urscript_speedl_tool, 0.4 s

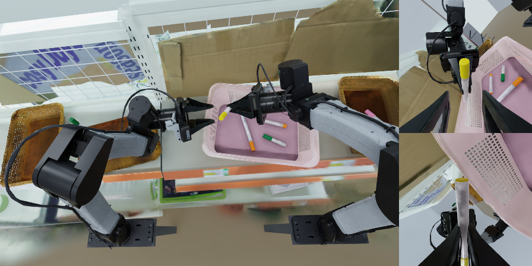R 52 603 328, -92 38 12, 20 71 -67, 12. L -16 584 297, 100 -3 6, 6 76 -64, 43. Camera 760, -7 92 38, 100 7 0

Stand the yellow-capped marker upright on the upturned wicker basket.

speedl(in_tool([0.000, 0.000, 0.000, 0.00, 0.00, 0.00]), a=5) # right
rq_move(255) # right
speedl(in_tool([0.000, 0.000, 0.000, 0.00, 0.00, 0.00]), a=5) # left
rq_move(141) # left
